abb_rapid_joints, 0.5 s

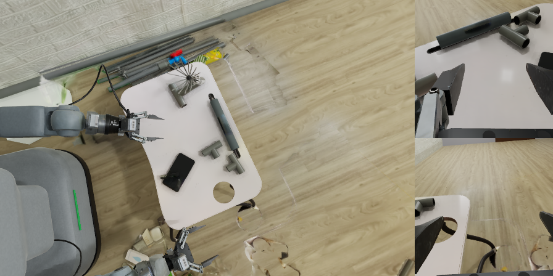R joints -78 79 30 116 11 -24 -4, 535 -203 116, 95 15 -27, 15 -99 -1, 101. L joints 91 -65 -31 -127 -15 30 4, 453 204 105, 89 -22 -41, -28 -95 -10, 65. Camera 568 -12 1019, 4 16 -99, 97 -24 0
T_ROB_R: MoveAbsJ [-78.3,78.5,29.5,115.5,11.4,-23.6,-3.9], vmax, fine, tool0;
T_ROB_R: g_MoveTo 101.4;
T_ROB_L: MoveAbsJ [90.9,-65.4,-31.4,-127.2,-14.6,30.0,4.0], vmax, fine, tool0;
T_ROB_L: g_MoveTo 65.4;

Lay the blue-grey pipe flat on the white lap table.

T_ROB_L: MoveAbsJ [25.5,-26.6,25.8,-112.1,-55.8,43.4,-5.5], vmax, fine, tool0;
T_ROB_L: g_MoveTo 64.1;
